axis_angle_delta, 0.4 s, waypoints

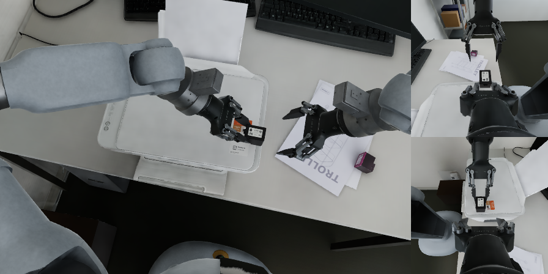R 393 -55 247, 0 55 -83, 100 -1 0, 85. L 389 17 224, 0 -67 -74, -100 0 0, 35. Camera 86 53 994, 33 8 -94, 22 -98 0

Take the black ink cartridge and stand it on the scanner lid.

right position: 1.5 -6.4 -0.8; rotation: -0.95 0.13 -0.27 8.8; gripper: 8.5
left position: 0.5 2.7 0.0; rotation: 0.00 0.01 1.00 4.1; gripper: 2.0
